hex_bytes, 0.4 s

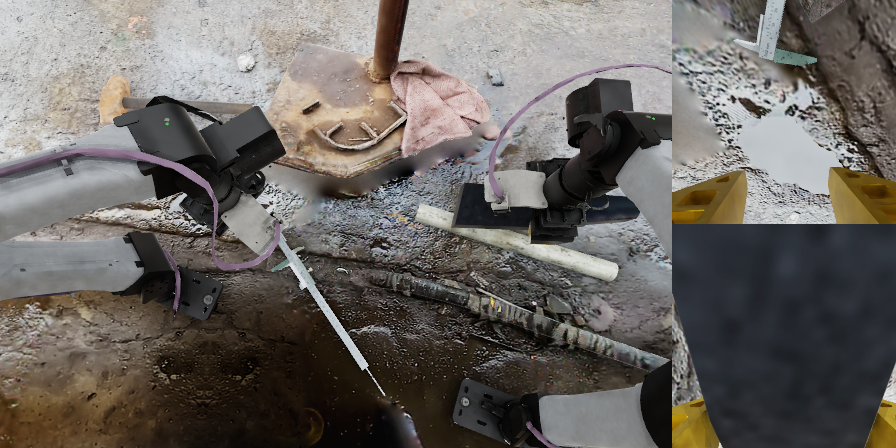R 312 603 200, 3 100 3, 6 -3 100, 65. L -162 601 205, -1 99 10, -65 7 -75, 42. Camera 708, 0 96 28, 100 1 0

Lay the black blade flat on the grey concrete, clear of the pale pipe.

57F93A85A7F77E69A1BEDADC84C7BB7C784E96D8B5
